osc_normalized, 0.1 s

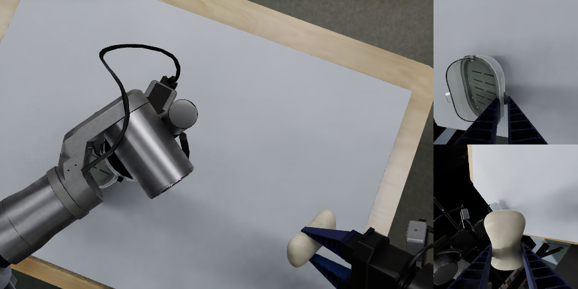R 246 -78 182, 20 83 -53, -57 -34 -75, 44. L 276 227 78, 6 21 -98, -9 -97 -21, 16. Camera 160 29 1125, 18 7 -98, 36 -93 0

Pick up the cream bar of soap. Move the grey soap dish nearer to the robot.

[0.008, 0.006, 0.040, 0.090, -0.044, 0.042, 0.41, -0.063, -0.073, 0.001, -0.003, -0.005, 0.069, 1.00]
